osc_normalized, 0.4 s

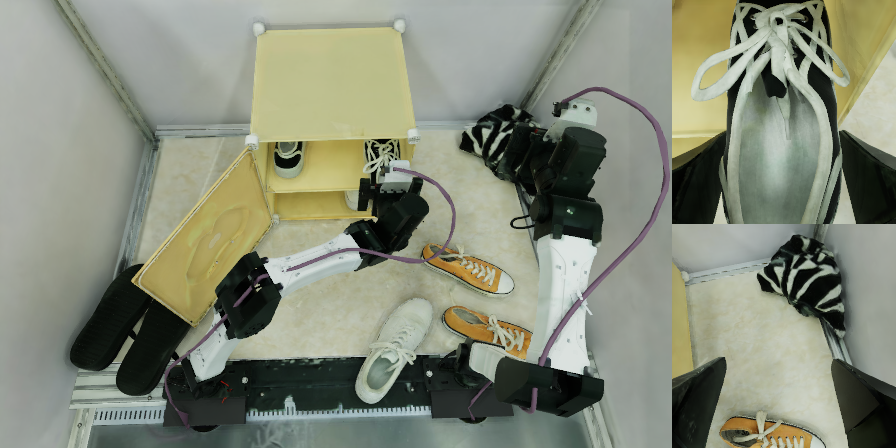R 359 -398 374, 90 -24 -37, -26 -96 -1, 85. L 396 -128 219, 98 -3 -18, -3 -100 1, 81. Camera -113 4 996, 47 -1 -88, -3 -100 0

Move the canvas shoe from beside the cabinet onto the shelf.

[0.000, 0.000, 0.000, 0.000, 0.000, 0.000, -1.00, 0.011, 0.027, -0.135, 0.012, 0.079, 0.032, 0.08]
